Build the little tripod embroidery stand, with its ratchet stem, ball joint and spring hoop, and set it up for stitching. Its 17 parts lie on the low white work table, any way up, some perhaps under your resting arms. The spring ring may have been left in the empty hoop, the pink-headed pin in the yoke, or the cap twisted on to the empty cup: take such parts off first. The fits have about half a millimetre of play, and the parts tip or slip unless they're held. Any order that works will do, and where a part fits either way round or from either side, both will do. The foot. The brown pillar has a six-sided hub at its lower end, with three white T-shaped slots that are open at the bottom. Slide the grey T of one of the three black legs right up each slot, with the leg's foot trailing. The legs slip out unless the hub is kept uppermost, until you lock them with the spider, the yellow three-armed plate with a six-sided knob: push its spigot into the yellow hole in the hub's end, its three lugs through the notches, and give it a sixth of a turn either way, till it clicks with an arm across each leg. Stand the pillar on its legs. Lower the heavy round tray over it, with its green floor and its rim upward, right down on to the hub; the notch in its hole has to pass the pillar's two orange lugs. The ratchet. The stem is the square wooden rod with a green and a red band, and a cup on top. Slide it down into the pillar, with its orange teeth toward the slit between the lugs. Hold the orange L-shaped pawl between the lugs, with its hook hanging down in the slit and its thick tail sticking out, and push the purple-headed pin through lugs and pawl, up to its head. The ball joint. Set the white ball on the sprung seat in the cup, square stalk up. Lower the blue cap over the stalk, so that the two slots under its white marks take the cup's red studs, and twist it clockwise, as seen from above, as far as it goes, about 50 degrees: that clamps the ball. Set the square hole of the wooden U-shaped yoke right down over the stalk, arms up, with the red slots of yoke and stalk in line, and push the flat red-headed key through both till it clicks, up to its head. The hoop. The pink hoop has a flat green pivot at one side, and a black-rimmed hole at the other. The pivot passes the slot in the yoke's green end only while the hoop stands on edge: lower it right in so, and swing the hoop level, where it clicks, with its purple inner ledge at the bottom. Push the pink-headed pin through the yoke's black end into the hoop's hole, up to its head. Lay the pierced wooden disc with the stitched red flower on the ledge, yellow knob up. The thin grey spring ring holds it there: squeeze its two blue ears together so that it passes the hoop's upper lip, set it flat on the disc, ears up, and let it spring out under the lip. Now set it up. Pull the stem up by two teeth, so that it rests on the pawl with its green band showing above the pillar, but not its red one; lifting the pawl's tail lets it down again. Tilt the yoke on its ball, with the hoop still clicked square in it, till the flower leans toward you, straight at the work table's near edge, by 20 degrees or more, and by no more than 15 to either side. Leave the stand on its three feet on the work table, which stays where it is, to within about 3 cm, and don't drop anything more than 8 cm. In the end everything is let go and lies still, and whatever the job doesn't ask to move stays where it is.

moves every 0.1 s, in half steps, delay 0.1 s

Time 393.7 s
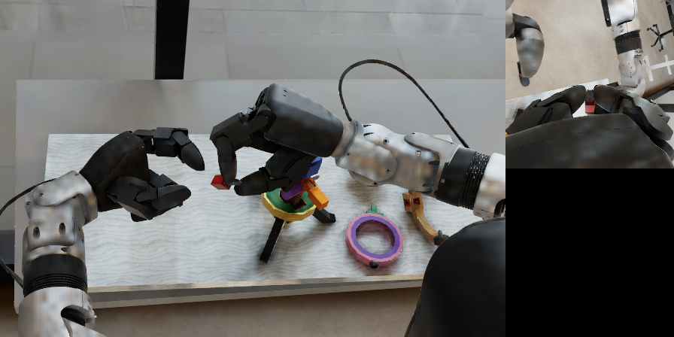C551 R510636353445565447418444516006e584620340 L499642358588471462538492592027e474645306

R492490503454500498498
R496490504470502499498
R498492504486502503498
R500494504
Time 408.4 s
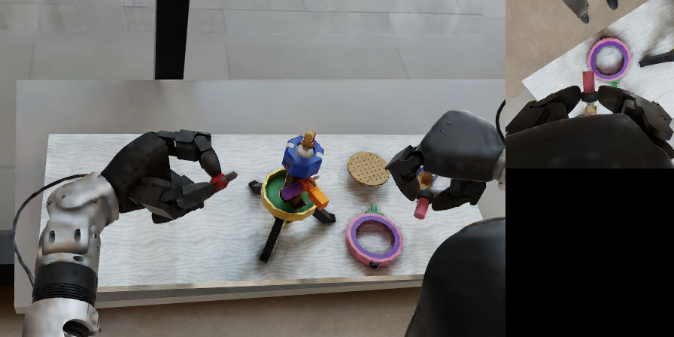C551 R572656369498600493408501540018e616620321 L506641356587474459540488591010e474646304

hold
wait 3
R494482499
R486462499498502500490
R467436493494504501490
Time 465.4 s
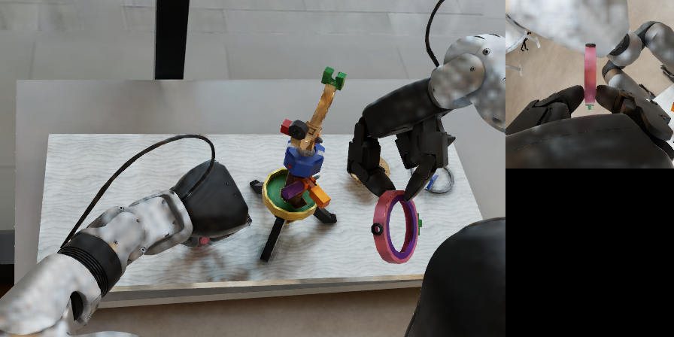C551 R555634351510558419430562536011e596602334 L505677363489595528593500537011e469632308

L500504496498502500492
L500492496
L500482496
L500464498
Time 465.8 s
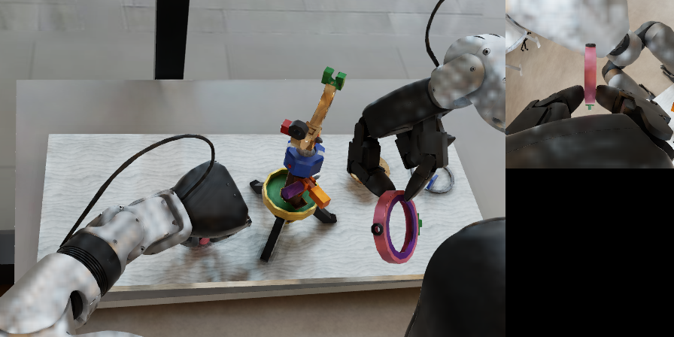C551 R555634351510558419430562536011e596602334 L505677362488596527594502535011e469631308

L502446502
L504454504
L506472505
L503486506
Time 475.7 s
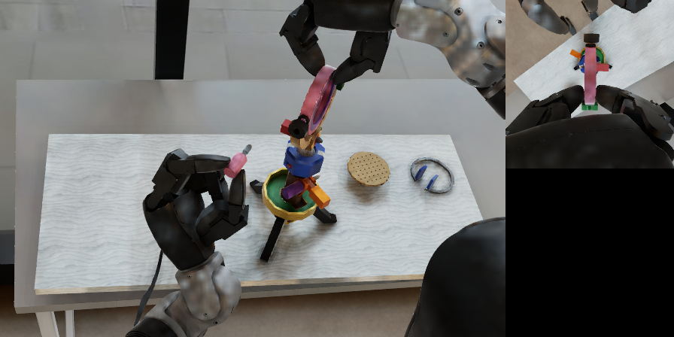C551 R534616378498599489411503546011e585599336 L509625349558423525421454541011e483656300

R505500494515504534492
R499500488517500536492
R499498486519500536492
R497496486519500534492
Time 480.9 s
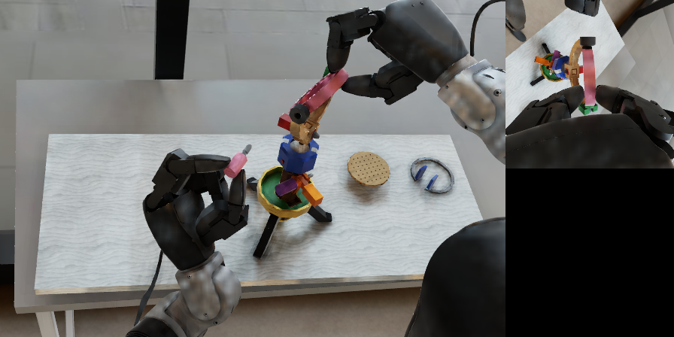C551 R538618378442581506432448551011e602613333 L509625349558423525421454541011e483656300

R500496500
R500496500
R500496500
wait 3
R501500506490502501492
R503500510478506504492
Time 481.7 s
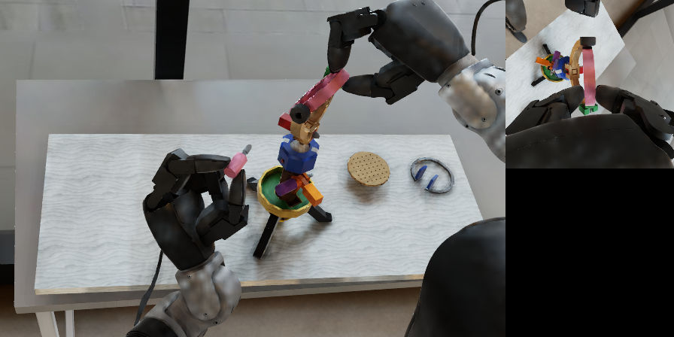C551 R538617378442581504432449552011e602613333 L509625349558423525421454541011e483656300

R503500508481506506492
R504502502493504509492
R504502496510506521492
R505504494521508530492
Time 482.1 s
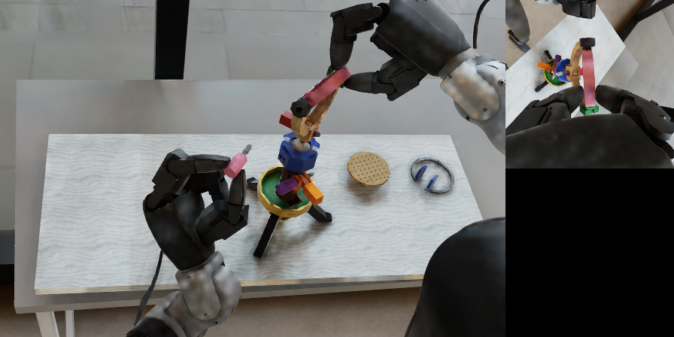C551 R539618380437578502437448558011e602614333 L509625349558423525421454541011e483656300

R503506490525510534492
R503506490527508535492
R501504492518506522492
R498500496511502509492
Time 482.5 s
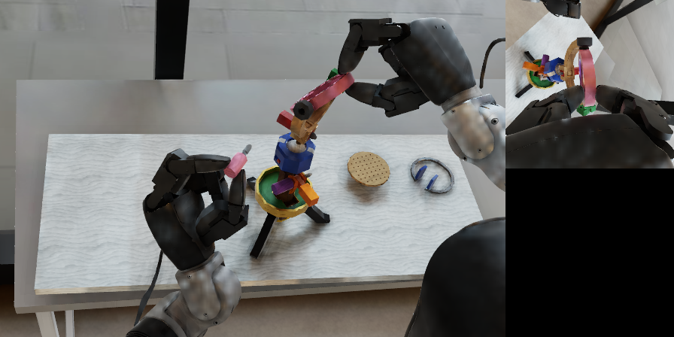C551 R540619378424563515453430554011e605620332 L509625349558423525421454541011e483656300

hold
hold
hold
hold
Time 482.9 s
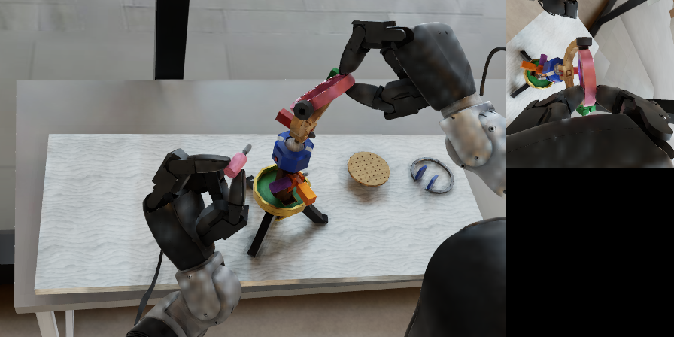C551 R540619378423562516453429553011e606621331 L509625349558423525421454541011e483656300

hold
hold
hold
hold
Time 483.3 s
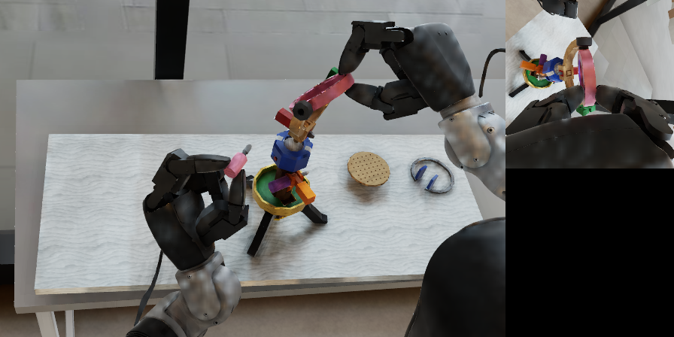C551 R539619378423562516453428552011e605620332 L509625349558423525421454541011e483656300

R500500502491498493492
R499498506481496486492
R499496510474494482492
R499498512470494481492
R499502510468492479492
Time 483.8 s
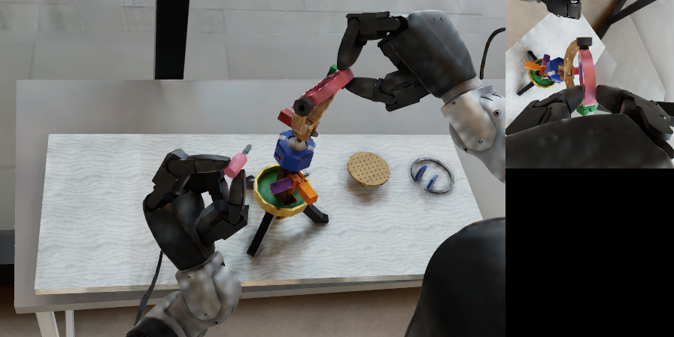C551 R539617380429570507445439557011e604617333 L509625349558423525421454541011e483656300

R501502510468494479492
R503502506477496488492
R504504504488500495492
R504504502
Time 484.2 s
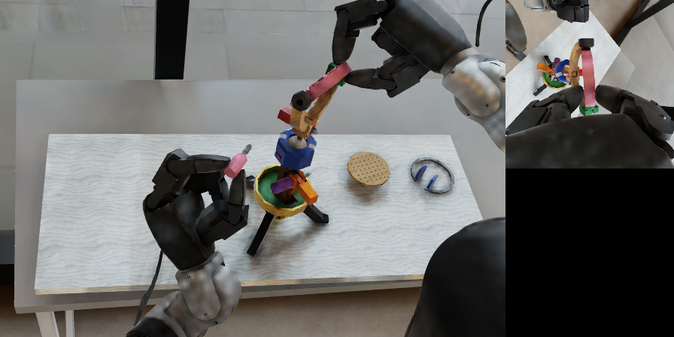C551 R539617381435576496439451562011e601614334 L509625349558423525421454541011e483656300

hold
hold
hold
hold
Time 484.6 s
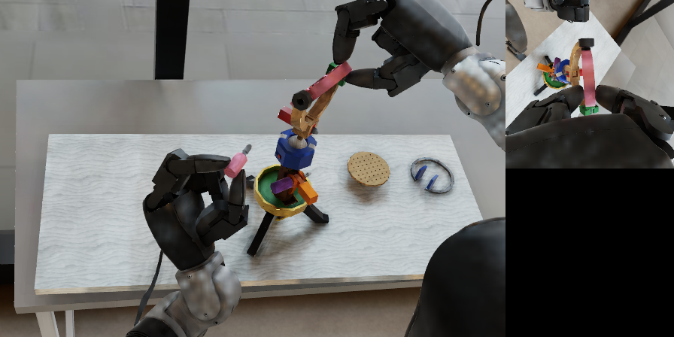C551 R539617381435576496439451562011e601614334 L509625349558423525421454541011e483656300

hold
hold
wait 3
R502502504488502501492
R501504510478504502492
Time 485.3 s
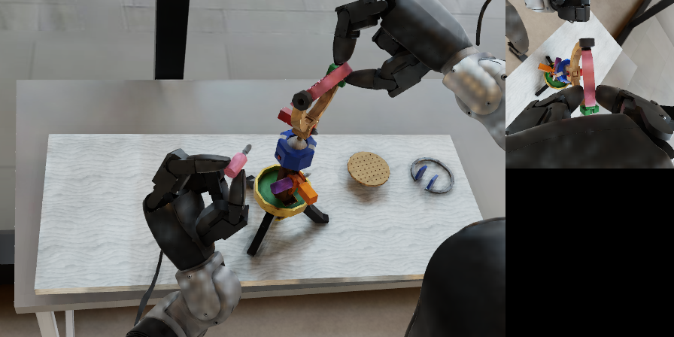C551 R539618381436576494439453564011e601614334 L509625349558423525421454541011e483656300

R501504508487506509492
R502502500501506514492
R501500492516508524492
R501502490522512528492
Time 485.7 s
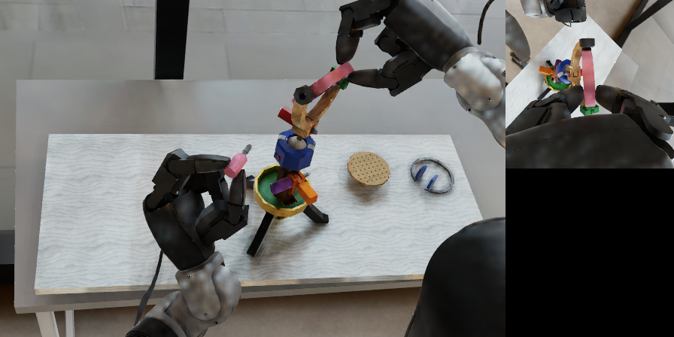C551 R540619382430572495445452569011e602616334 L509625349558423525421454541011e483656300

R499500488525514532492
R499498488529512533492
R497492492522508522492
R497490494513502511492
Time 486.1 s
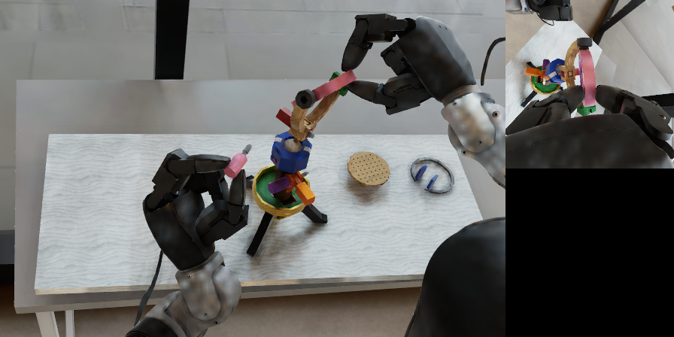C551 R541621381419558509461436566011e605621332 L509625349558423525421454541011e483656300

R496490496508500503492
R496490498506500503492
R496490498506500503492
R496492498
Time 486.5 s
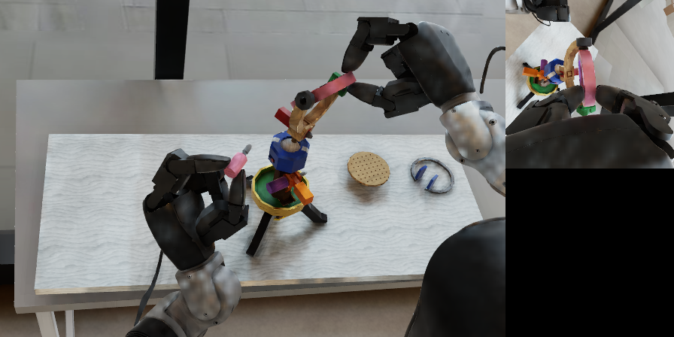C551 R541621381419558510461435566011e605622332 L509625349558423525421454541011e483656300

R498492498
R498492500
R498494500
hold
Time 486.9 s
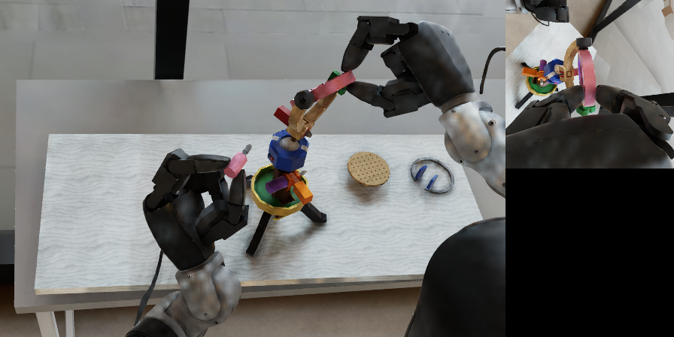C551 R540620381419557511462434564011e605622332 L509625349558423525421454541011e483656300

hold
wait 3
R500498504490496495492
R499498508481492490492
R499498508473488485492
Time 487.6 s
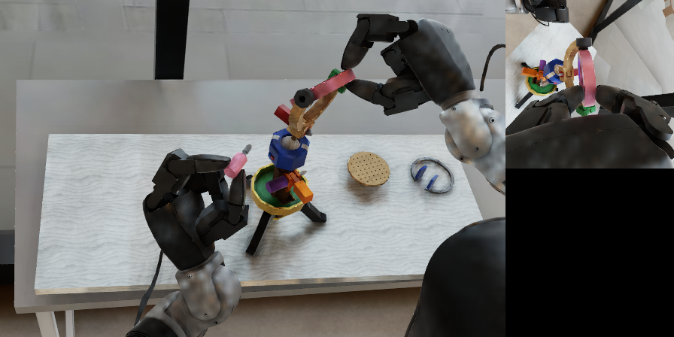C551 R541619381420560508459436565011e604620332 L509625349558423525421454541011e483656300

R499502508469488485492
R497506508467488483492
R497508508467488483492
R502510504477492488492
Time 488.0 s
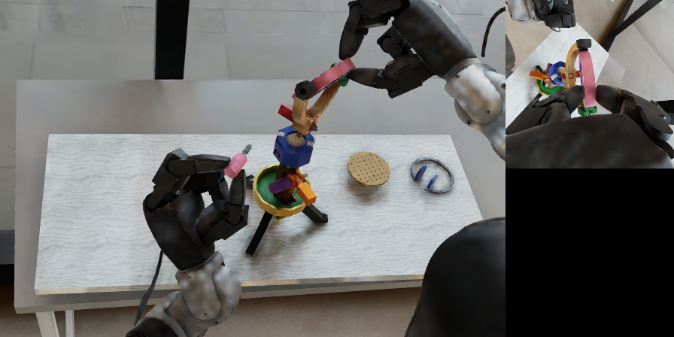C551 R539617383426567493449451570011e602616334 L509625349558423525421454541011e483656300

R506510503486498495492
R504510498492500497492
R502510498494500497492
R502510498494500497492
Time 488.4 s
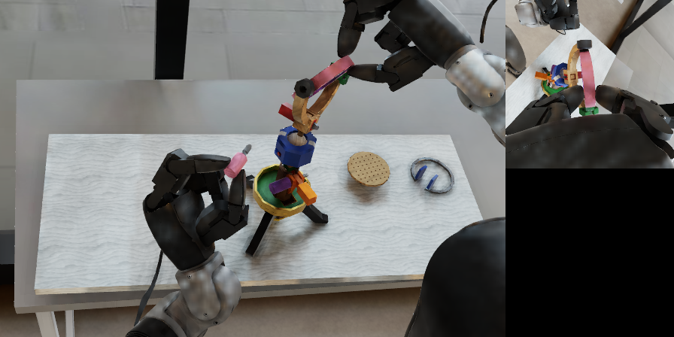C551 R540617383427568490447454571011e600615335 L509625349558423525421454541011e483656300

R504510498494500497492
R502510498494500497492
R502506498
R500504500
hold
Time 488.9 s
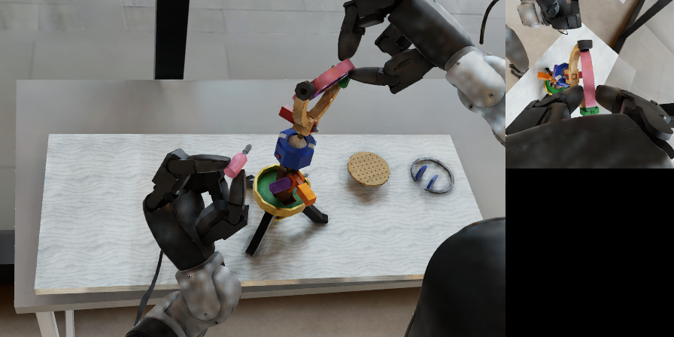C551 R540618383428568488447456572011e600615335 L509625349558423525421454541011e483656300

hold
R500504504488502501492
R501506510476504502492
R503506508483506507492
R504504502497508510492
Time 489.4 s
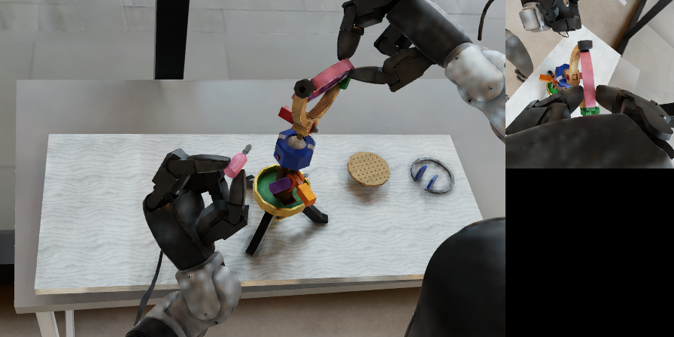C551 R540619385427566484449462577011e600615335 L509625349558423525421454541011e483656300

R503502494514512517492
R503502492522518524492
R503502490528520529492
R501500488527518531492
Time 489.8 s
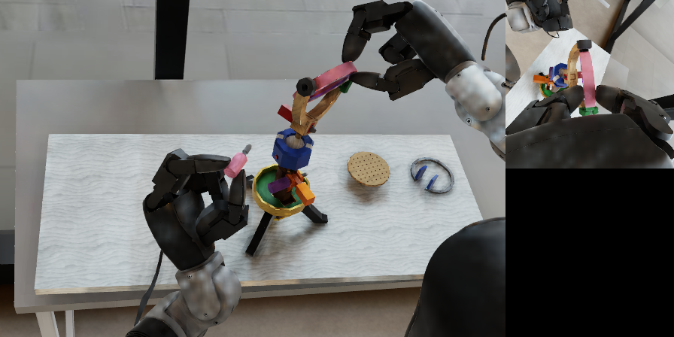C551 R542621384418558498462449577011e602619333 L509625349558423525421454541011e483656300

R499498490518510520492
R499496494509504509492
R498496498
R498496498
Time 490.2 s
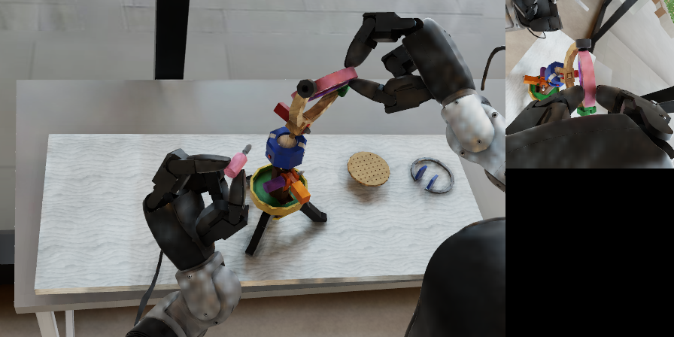C551 R542621383414551505470441575011e604623332 L509625349558423525421454541011e483656300

hold
hold
hold
hold
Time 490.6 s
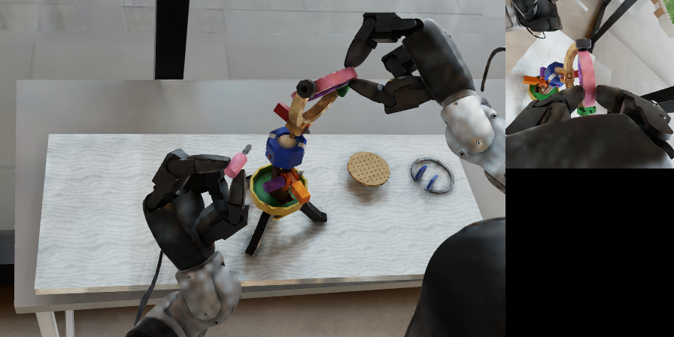C551 R542621383414551506470441575011e604623332 L509625349558423525421454541011e483656300

hold
R500496504492494495492
R499496508483490492492
R499496510475486488492
R499498510471486487492
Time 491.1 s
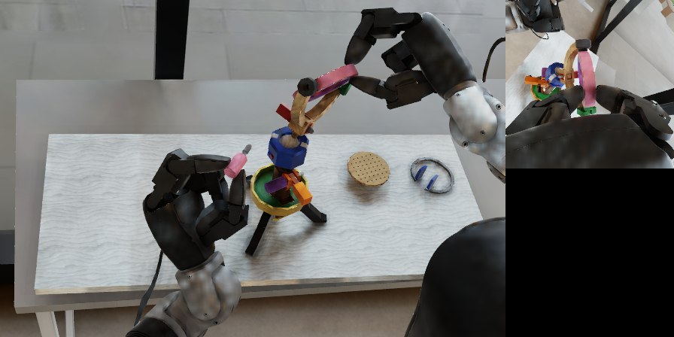C551 R541620384416555498464448577011e603621333 L509625349558423525421454541011e483656300

R499500510471486487492
R501500512471486487492
R503502508479490492492
R504502504488496497492
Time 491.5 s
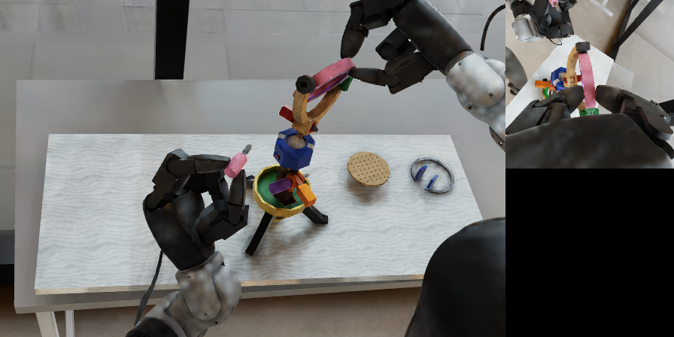C551 R541620385421559483454462580011e600617335 L509625349558423525421454541011e483656300

R504504500
hold
hold
R498498496504500496492 L500494502501500510493
R495494489515500493492 L498486504502500522493
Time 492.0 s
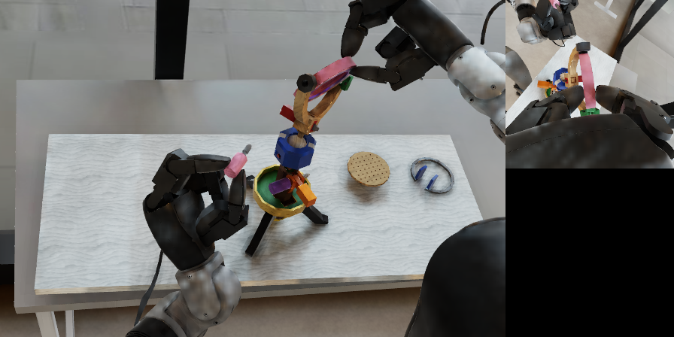C551 R541620385421559482454463581011e600616335 L509625349559423525422453541011e481655300

R491494485521500490492 L497490506501500534493
R490492483521500488492 L495500508499500538493
R490492483521500488492 L495508510500498542493
R490492483521500488492 L495512512500498542493
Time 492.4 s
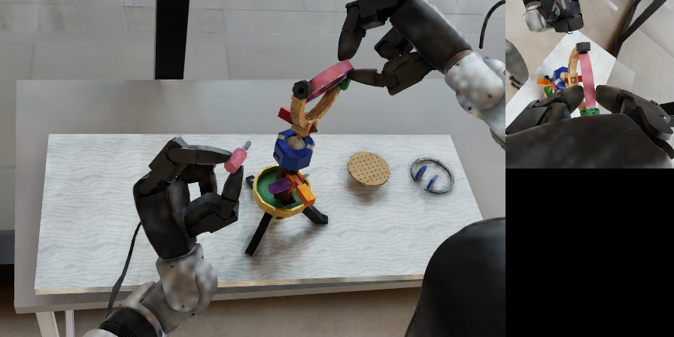C551 R539618382424564488452457576011e601615334 L508624350576439524435435540011e476650300

R492494483521500488492 L493516511500498542493
R490494483521500488492 L491518511500498542493
R490494483521502488492 L489518511500498542493
R490496483521502488492 L489518511502498542493
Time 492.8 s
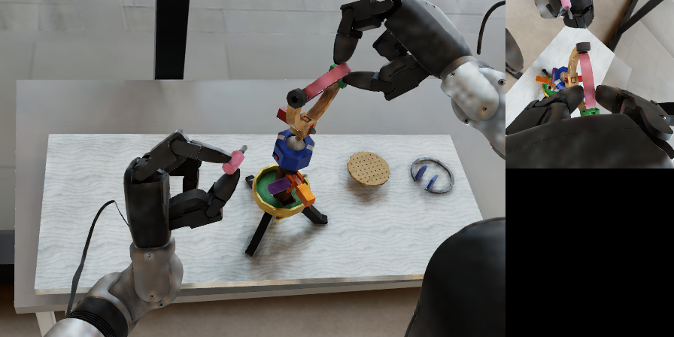C551 R538617379429570497449451570011e601614334 L508627352589462524455420540011e472645301

R492496483519502488492 L489518509502498542493
R492498483519500488492 L489520509502498542493
R492498483519500488492 L491522509502498544493
R492500483521500486492 L491522509502498544493
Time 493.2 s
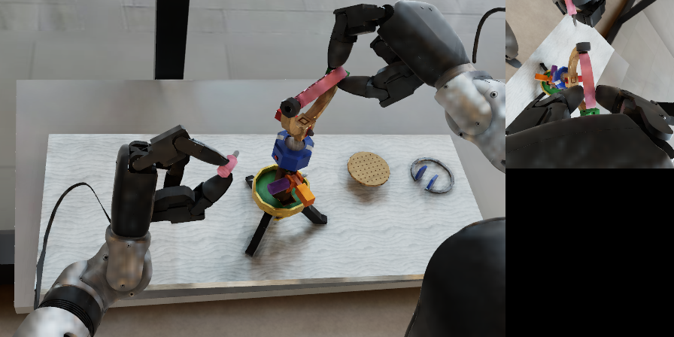C551 R536616376433574505446446564011e601612334 L507631353596486523477411539011e470641301

R490500483521502486492 L489524511502496544493
R492502483521502488492 L489524511502496544493
R495502489513502491492 L489524511504496545493
R498504496507500495492 L489524511502496544493
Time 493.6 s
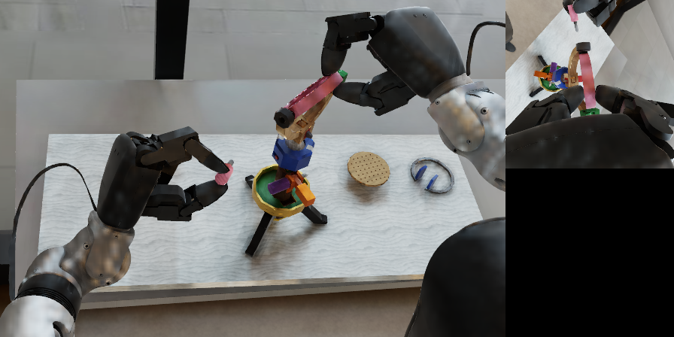C551 R534615373438577514442443558011e601611334 L507635354597511522502408538011e468637302

R500504500 L487524513502496544493
R500504502 L487522515504496545493
R500504500 L487524515504494545493
R500504502 L485526515504494547493
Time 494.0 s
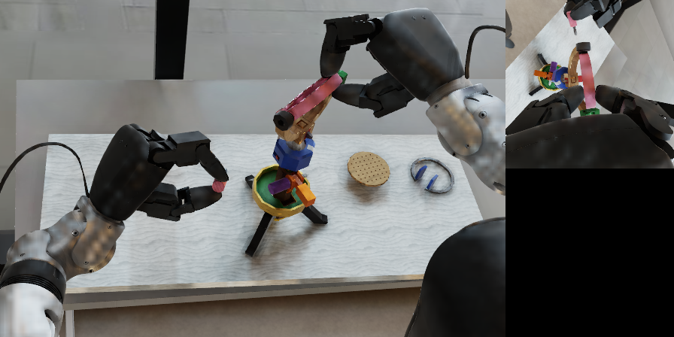C551 R534615373439578515442443558011e601611334 L506640355591537522527411537011e467634302

L485524515504494545493
L487522515506496545493
L485522515504494545493
L487520515506494545493
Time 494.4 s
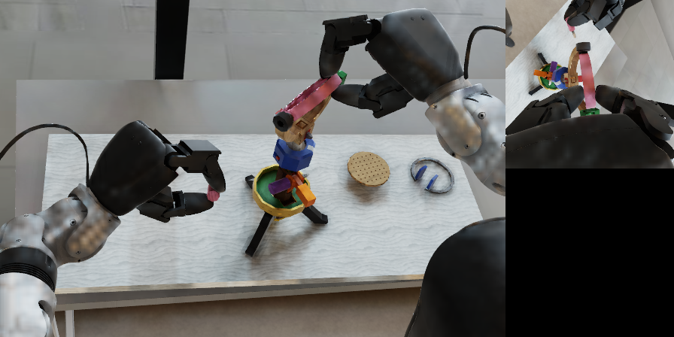C551 R534615373439578515441443558011e601611334 L505646356577560522550422537011e466631302

L487522515506494543493
L487522515506496543493
L486522517506496543493
L486522517506496545493
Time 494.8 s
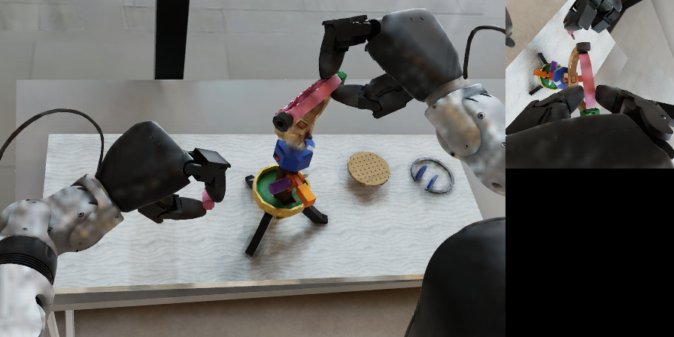C551 R534615373439578515441443558011e601611334 L504651358559577523569437535011e466628302

L486526517506494545493
L485528515504494545493
L487528515504494545493
L486528517506496543493
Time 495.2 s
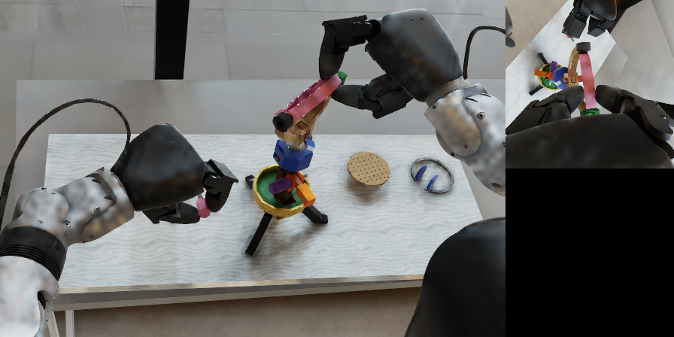C551 R534615373439578515441443558011e601611334 L503658359536590524584458534011e466627303

L486530517506496543493
L486532519506494545493
L488536517506496545493
L490540517506496543493
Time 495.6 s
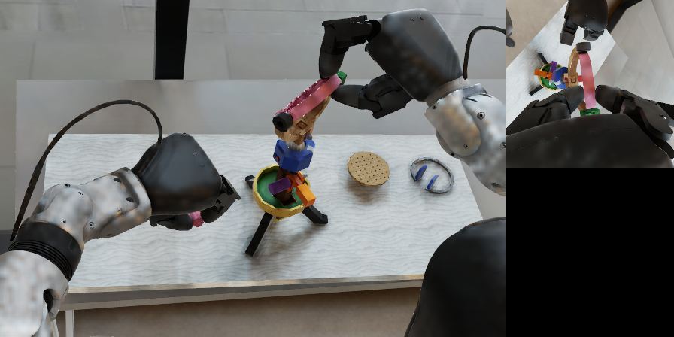C551 R534615373439578515441443558011e601611334 L502665360510596525592481534011e466627304

L490546517505496533493
L491548515506496525493
L489536513505496512493
L487526511503494506493
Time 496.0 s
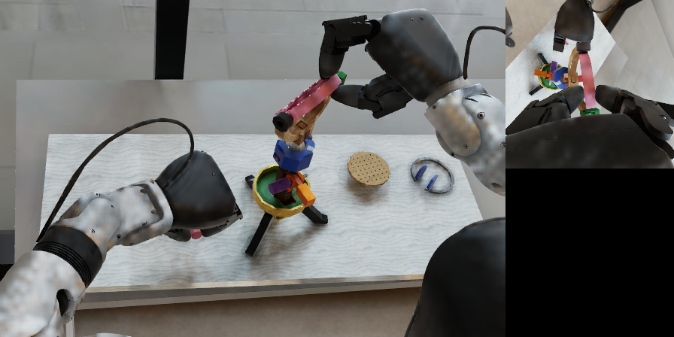C551 R534615373439578515441443558011e601611334 L502674361494596526594497533011e468630306

L491514509504494500493
L493510507
L493506507
L495502510
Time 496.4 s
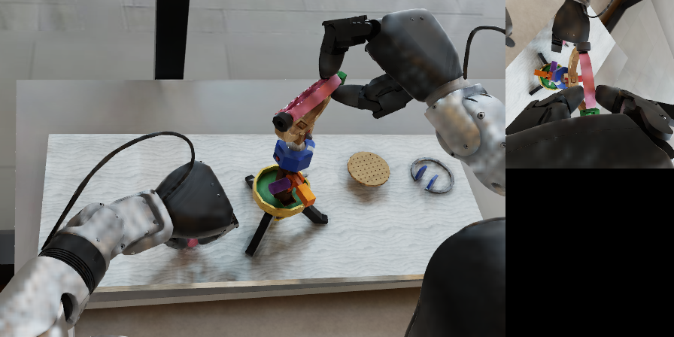C551 R534615373439578515441443558011e601611334 L502677361494596527594497534011e468631306

L493502507
L493502505
L493502505
L493502505
